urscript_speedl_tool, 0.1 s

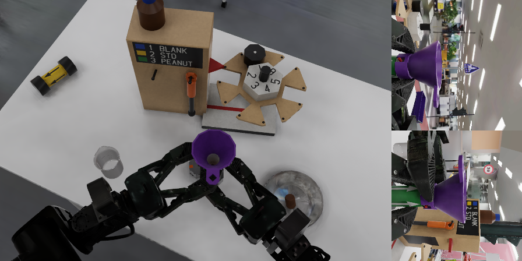R 29 673 251, -64 4 77, 77 -2 64, 32. L 35 634 249, 88 -15 45, 46 1 -89, 39. Camera 826, 0 90 44, 100 0 0

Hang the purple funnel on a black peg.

speedl(in_tool([0.000, 0.000, 0.000, 0.00, 0.00, 0.00]), a=5) # right
rq_move(201) # right
speedl(in_tool([0.088, -0.007, 0.011, 0.00, 0.00, 0.00]), a=5) # left
rq_move(182) # left
